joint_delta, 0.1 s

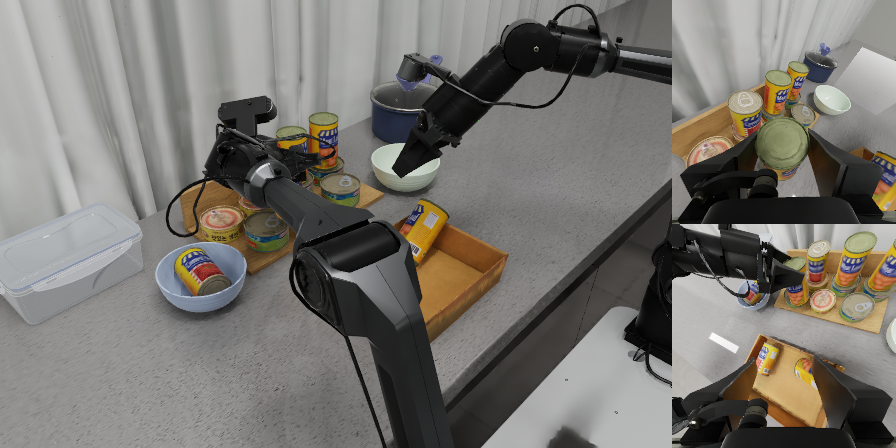R joints 36 88 -90 10 57 11, 335 -29 199, 45 46 -76, 44 -86 -25, 67. L joints -11 118 -109 -54 53 51, 520 51 146, 47 -72 -51, -75 -63 20, 54. Camera -145 590 623, 58 -58 -57, -71 -71 0

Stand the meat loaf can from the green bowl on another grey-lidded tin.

R567529524417488636501 L506483501531455548459
